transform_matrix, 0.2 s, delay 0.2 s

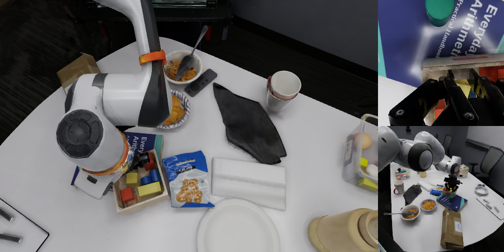R 727 -6 73, -15 -3 -99, -29 96 2, 27. Camera 922 167 732, -45 -2 -89, -2 100 -1
matrix: -0.945 -0.292 -0.145 0.727 -0.291 0.956 -0.026 -0.006 0.146 0.018 -0.989 0.073; gripper: 0.027

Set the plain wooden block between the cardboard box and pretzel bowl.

matrix: -0.945 -0.292 -0.144 0.723 -0.292 0.956 -0.028 -0.005 0.146 0.016 -0.989 0.143; gripper: 0.000
